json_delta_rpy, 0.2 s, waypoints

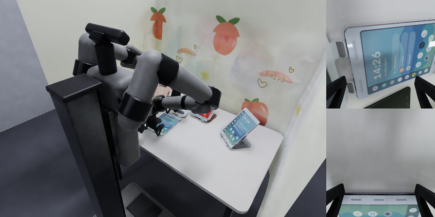R 243 56 16, 6 1 -100, -5 100 1, 90. L 427 61 56, -40 -3 -92, -92 -2 40, 89. Camera -357 -537 751, 63 53 -57, 65 -76 0

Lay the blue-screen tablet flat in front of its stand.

{"right": {"position": {"x": 5.4, "y": 0.4, "z": 0.5}, "grip": 0.99}, "left": {"position": {"x": -0.9, "y": 30.9, "z": 28.4}, "rotation": {"roll": -0.8, "pitch": -2.6, "yaw": -11.1}, "grip": 1.00}}
